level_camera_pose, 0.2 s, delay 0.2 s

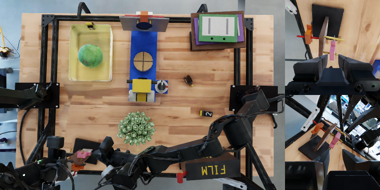R -183 599 -212, -92 40 2, -21 -53 82, 24. L -275 569 -214, 29 95 -5, 5 4 100, 19. Camera 737, -2 100 3, 100 2 0
R454650197408540502479447582024 L431642197529595495505504600019

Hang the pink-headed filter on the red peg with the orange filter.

L432645196529595495505504600018
